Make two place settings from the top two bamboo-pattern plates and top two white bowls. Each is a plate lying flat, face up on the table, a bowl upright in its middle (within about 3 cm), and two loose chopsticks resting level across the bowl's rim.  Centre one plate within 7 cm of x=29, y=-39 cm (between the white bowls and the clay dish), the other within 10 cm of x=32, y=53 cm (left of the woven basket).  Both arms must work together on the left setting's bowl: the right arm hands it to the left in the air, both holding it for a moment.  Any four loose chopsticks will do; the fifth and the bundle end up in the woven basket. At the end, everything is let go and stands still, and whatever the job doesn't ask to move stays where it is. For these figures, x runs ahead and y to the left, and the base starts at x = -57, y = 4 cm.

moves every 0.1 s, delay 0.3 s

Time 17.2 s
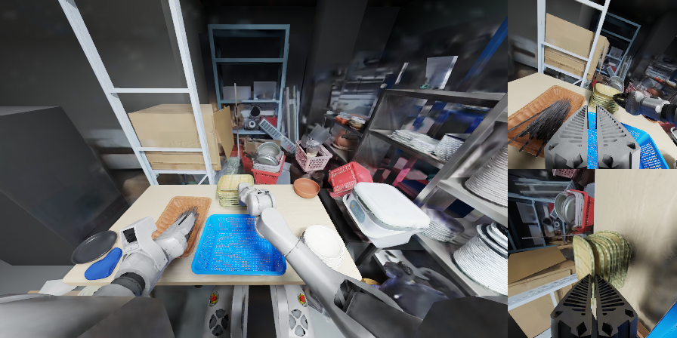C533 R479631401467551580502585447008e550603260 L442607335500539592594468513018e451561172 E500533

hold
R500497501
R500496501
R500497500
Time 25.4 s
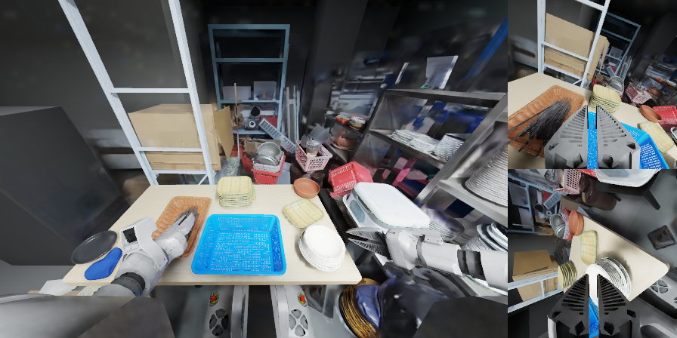C533 R592628330454561564531579447018e616558197 L442607335500539592594468513018e451561172 E500533

R497505480498502497500
R494507478498502497500
R494508477498502497500
R495508481498502498500
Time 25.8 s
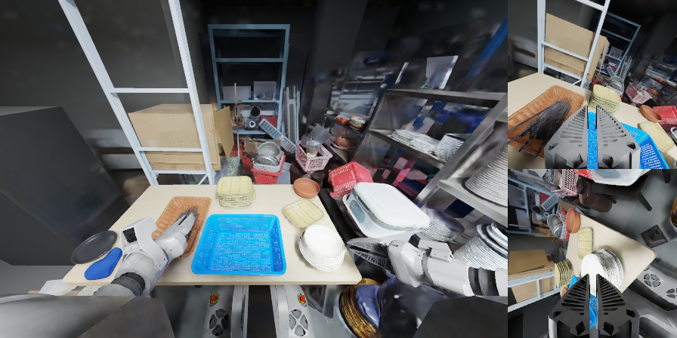C533 R587628321458564564532577445015e609556187 L442607335500539592594468513018e451561172 E500533

R497505487
R500508493
R501512496
R502512498
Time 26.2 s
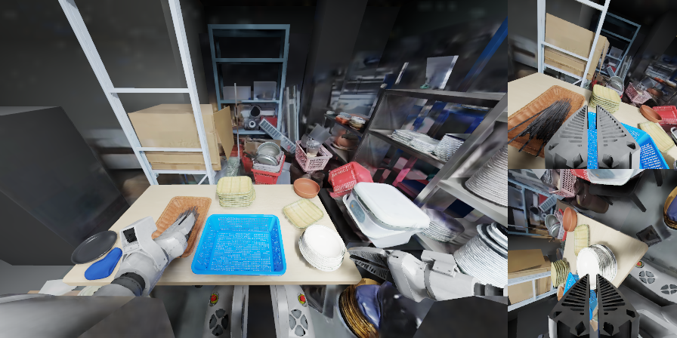C533 R584630314461566564533575443015e602554181 L442607335500539592594468513018e451561172 E500533

R503509500
R503508499
R503508499
R503508499
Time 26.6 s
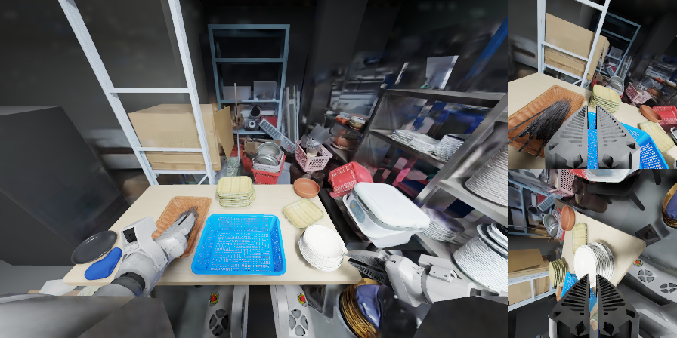C533 R583633312461566564533575442015e600555180 L442607335500539592594468513018e451561172 E500533

R503508499
R503506499
R503504499
R503503499
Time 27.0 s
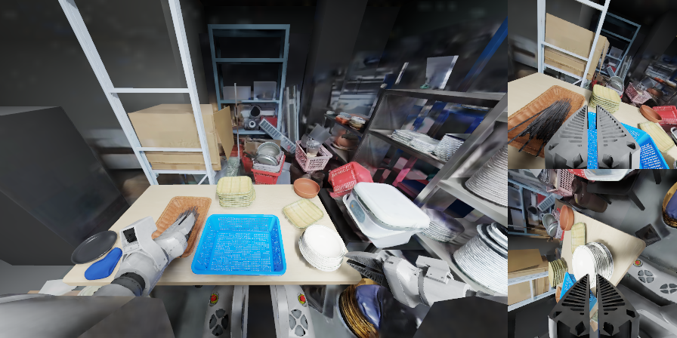C533 R583635313461566564533575442015e600556180 L442607335500539592594468513018e451561172 E500533

R503503499
R502502499
R501502499
R501502499
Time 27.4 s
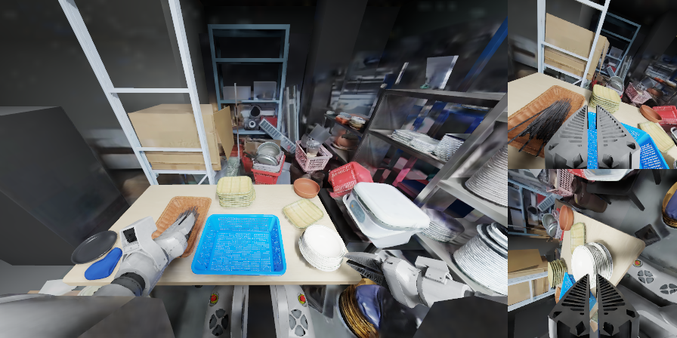C533 R583636313462566564533575442015e600556180 L442607335500539592594468513018e451561172 E500533

hold
hold
hold
L500499502501499499500e500502501
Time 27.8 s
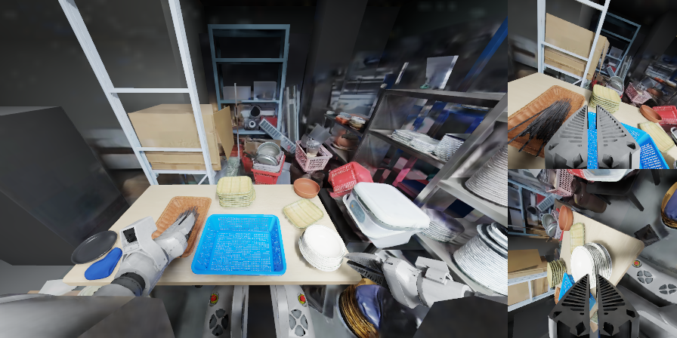C533 R583636312462567564533575442015e600556180 L442607335500539592594468513018e451562172 E500533

L500496510503497496500e499509505
L500491521506495491500e497520511
L500486530509493488500e494529518
L499485537510491484500e493535524
L498488542510489480500e491541531
L498492546510488478500e490544538
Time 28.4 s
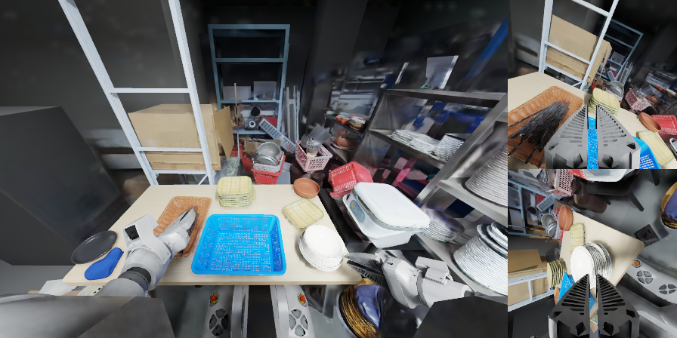C533 R583636312462567564533574442015e600557180 L441605340498534594590459517018e451567175 E500533

L500499547507489475500e489544544
L503508548504490473500e489543550
L510516550500491472500e489540556
L518524549497493472500e489536559
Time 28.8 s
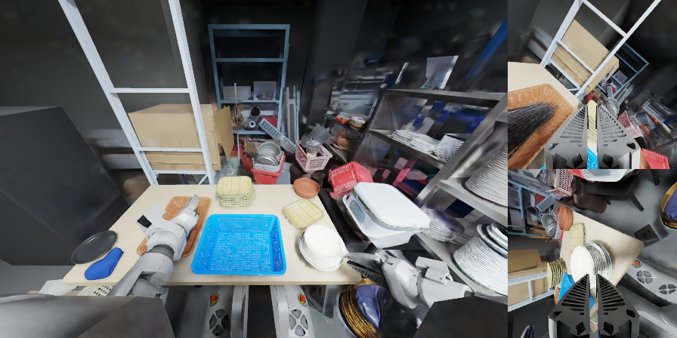C533 R583636312462567564533574442015e600557180 L441603356491524597570432524018e447582188 E500533

L526528546494496474500e489529560
L533532541491498475500e489524560
L538531536489500477500e490518558
L539529530488501481500e491513555
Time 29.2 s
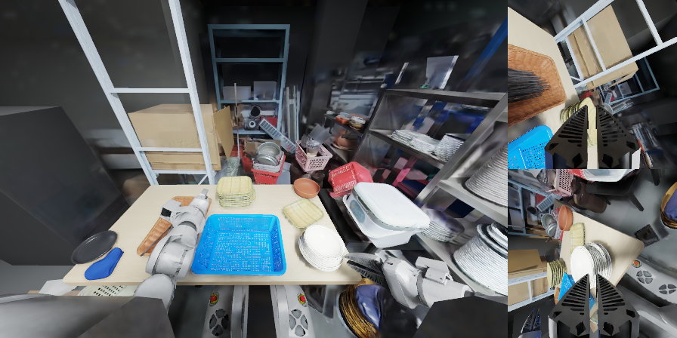C533 R583636312462567564533574442015e600557180 L446614374490532594534412533018e443597209 E500533

L537525524489502485500e492508548
L532520518490503488500e493505540
L524513511492502492500e495502529
L515506507496501495500e498501518
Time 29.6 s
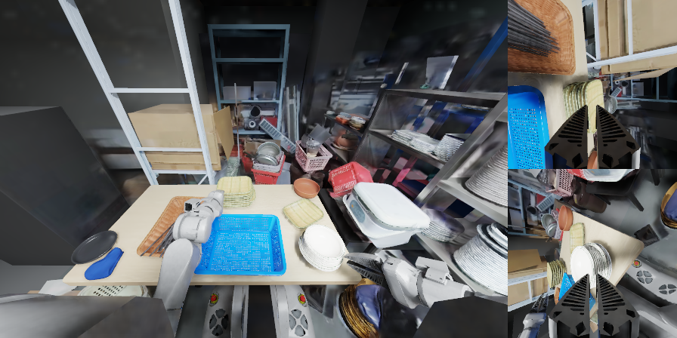C533 R583636312462567564533574442015e600557180 L460627385502548588508412547018e440603228 E500533

L506501504e499500507
hold
hold
hold
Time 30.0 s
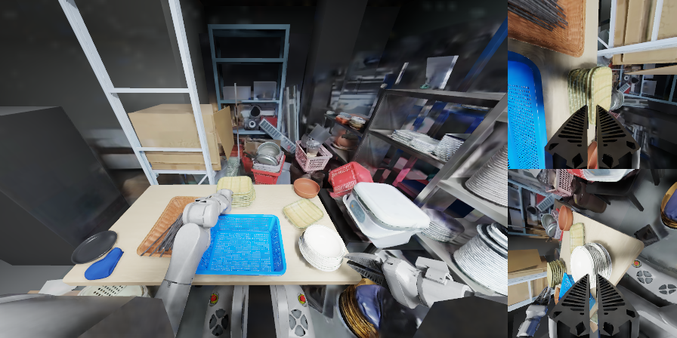C533 R583636312462567564533574442015e600557180 L471634390511557582498418557018e438604240 E500533

hold
R499503504500500499500 L499504508
R498507507 L499508515
R497506510 L497507520500499500500
R498506510 L498506520
R498506509 L499505517
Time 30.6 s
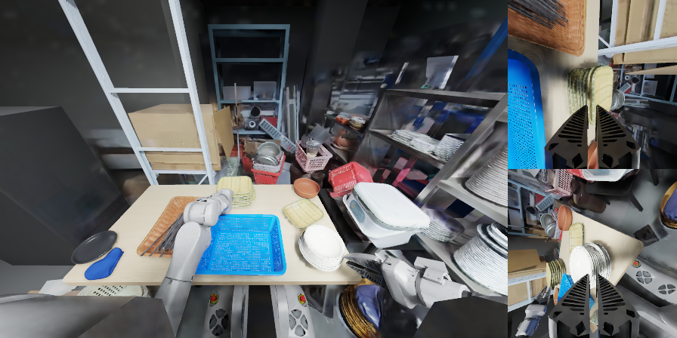C533 R583638313462567564534574442015e600557181 L471635392511557581498418558018e438604242 E500533

R498506508 L499505513
R498503507 L500504510
R498501506 L500504510
R500501503500500500484 L500502507
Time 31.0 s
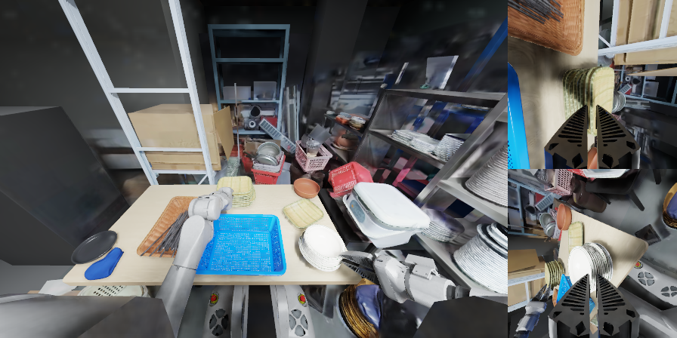C533 R582640316462567564534574442015e601560183 L470638398511557581497419558018e438604248 E500533

R501501501500500500484 L500502502
L501501500500500500482
L501501500500500500482
L501500500500500500494
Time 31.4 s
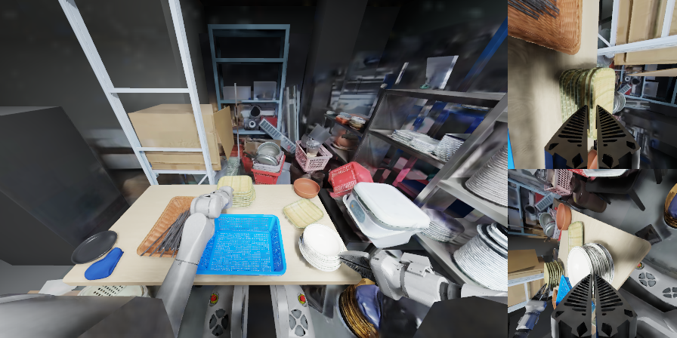C533 R581641317463567564534574442004e601561184 L470640402510557582497418557018e438604251 E500533

L501501500500500500494
L500501500500500501494
R499489500506500503496 L500490500503500501494
R499478500512500507496 L500479500507500501494
R500471498515501509497 L500472500509500500494
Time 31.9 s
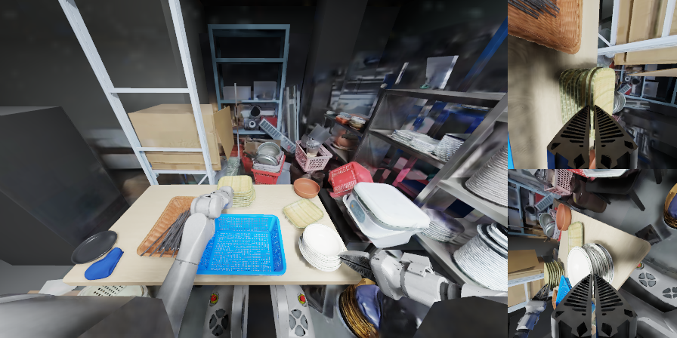C533 R581642318463567564534574442004e601562184 L470640402510557582497418557007e438604250 E500533

R501470498515501509497 L500472500509500500494
R502477498511500507497 L500482500505500501494
R502486499507500504497 L501494500
R501490500505500503497 L501498500
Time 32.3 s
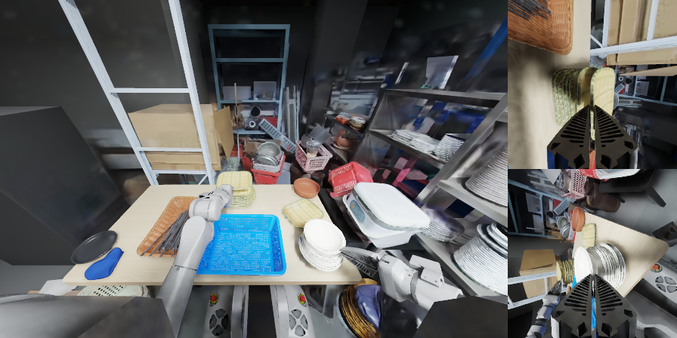C533 R580632318457551574526586456003e596562181 L470632402510550586497413550007e438604247 E500533

R500491500504500503497 L500497500
R500492500504500502497 L500497501
R500492501503500502497 L500497501
R499492501503500502497
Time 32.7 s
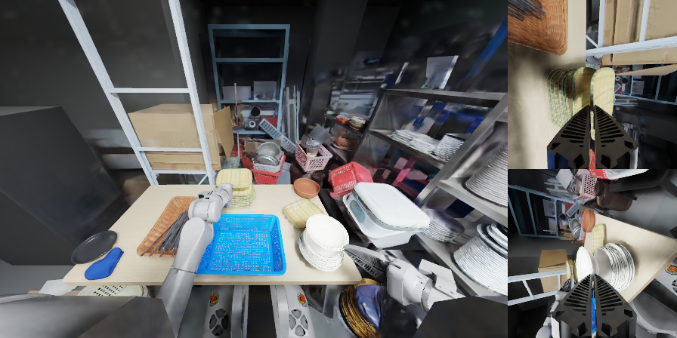C533 R581627318454541579521591465003e593563180 L470630402510548587498412548007e438605246 E500533

R499492501504500502497
R500495500
R499497500
R498498500
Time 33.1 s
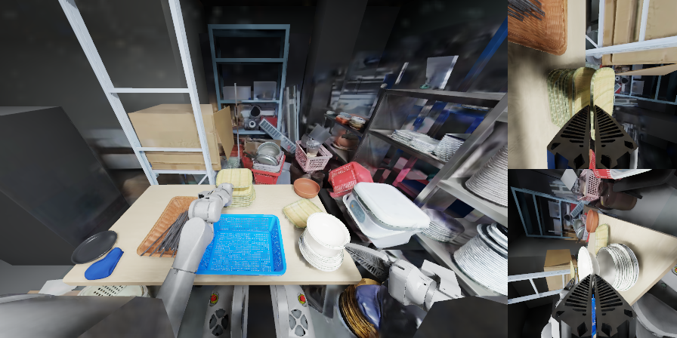C533 R581625318454537580519593468003e592564180 L470630402510548587498412548007e438605246 E500533

R498498500
R498498500
R498498500
R499498500
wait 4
L485501497500499500494
L471502493500498499494
L464505491
L479505493499500500494
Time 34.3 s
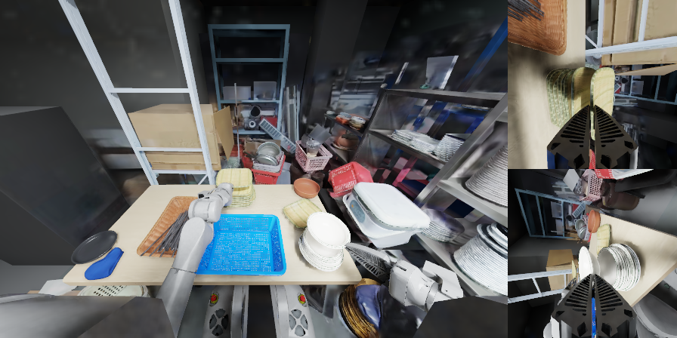C533 R581624318453535581518594470003e592564180 L470629402510547588498412548007e438605246 E500533

L478504493499499501494
L472504491498499500494
L464506490498498500494
L479505493
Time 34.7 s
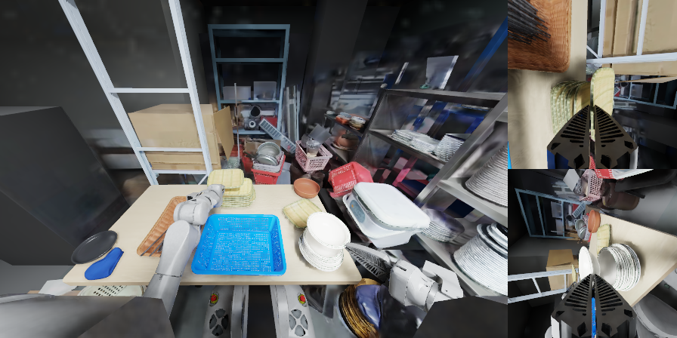C533 R581624318453535581518594470003e592564180 L458630400508547588496412547007e433604242 E500533

L480504493
L472503492499499499494
L464505491
L479505493
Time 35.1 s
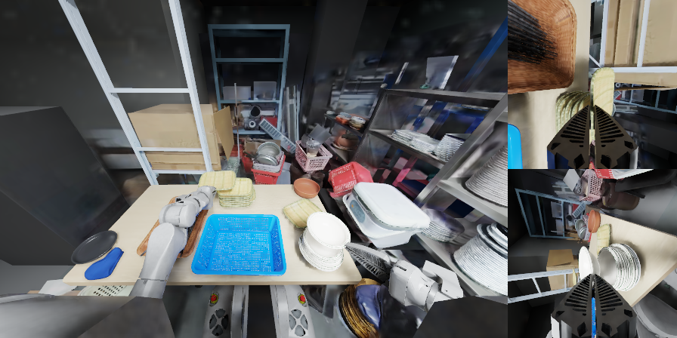C533 R581624318453535581518594470003e592564180 L446631397506548587495413549007e428602238 E500533

R487500507499499500497 L478505493499499500494
R474500514499497500497 L472505492499498500494
R469500518500496500497 L464506491498498500494e481491491
R482500513 L479505493e484492494
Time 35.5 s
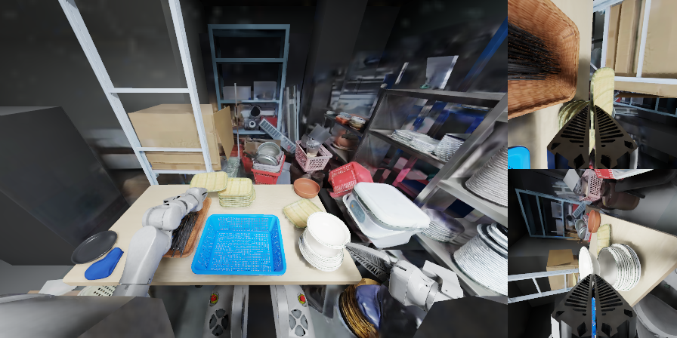C533 R581624318453535581518594470003e592564180 L436631395504549587494413549007e424600235 E500533

R482500513500498499497 L476504493499499500494
R475502516499498499497 L469505491
R469500519500497500498 L463506490499498500494
R481499513 L479506493
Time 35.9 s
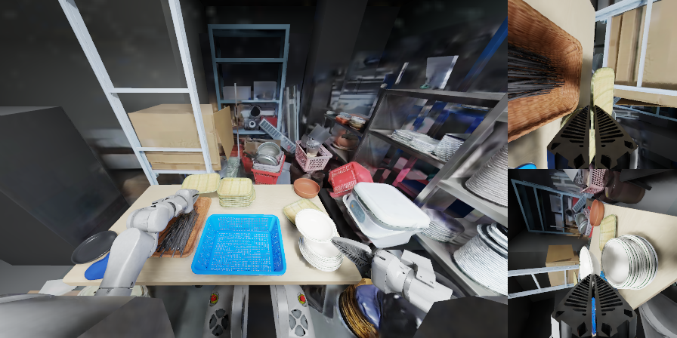C533 R570624323449535579519594470002e592568183 L424632392502550587493414550007e418598232 E500533

R482499513500498500498 L479505494498499500494
R475501516500498500498 L471504492
R470499519500497499498 L463505490499498500494
R483500514 L478505493
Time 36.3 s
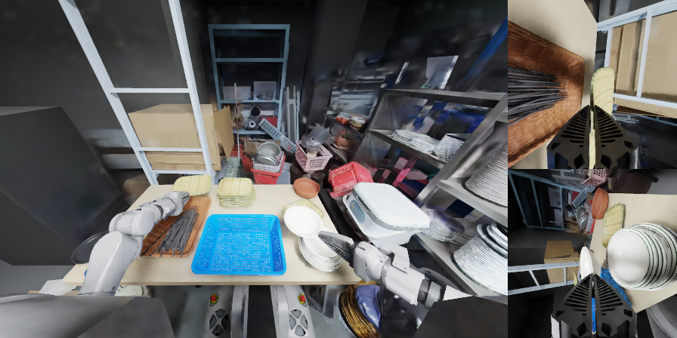C533 R560624329446536577520593471002e593572186 L412633390500550586492414550007e415595230 E500533

R482500514500498499498 L478505493499499500494e488491496
R475501516500497500498 L471504492499499499494e485489496
R470499519500497500498 L462505490498498500494
R482499514 L477504494
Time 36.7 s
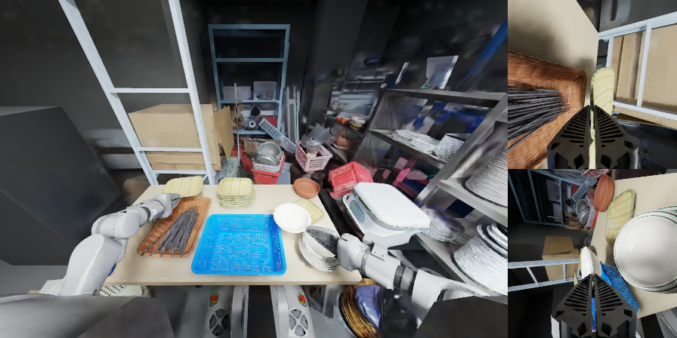C533 R551624334444536574522593471002e594576191 L401634387499551586490414551007e411593228 E500533

R482498514501498500498 L478504494
R475501516500497499498 L471504492499499499494
R472501520500497499498 L463504490499497500494
R484499515 L478503493
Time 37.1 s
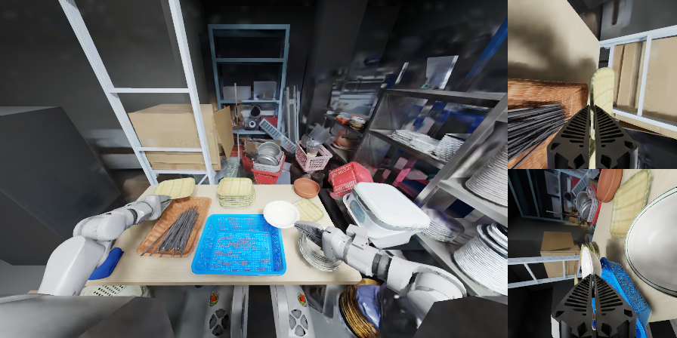C533 R540623340441536572523593472002e594581197 L389635385497552585490415552007e406589227 E500533

R484500515500498499498 L477504494
R476504516499497498498 L470504492499499499494
R472500520500497499498 L463503491
R484499516 L478501495
